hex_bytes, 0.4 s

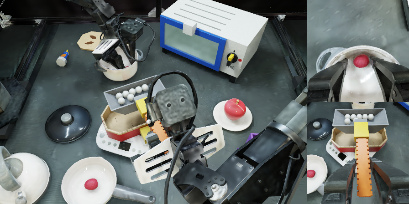R 1 415 264, -35 52 78, 91 0 41, 21. L -89 533 575, 37 91 -18, -49 2 -87, 36. Camera 559, -2 77 63, 100 2 0

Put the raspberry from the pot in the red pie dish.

800800800800800800FFF7FD8028018008008007AC
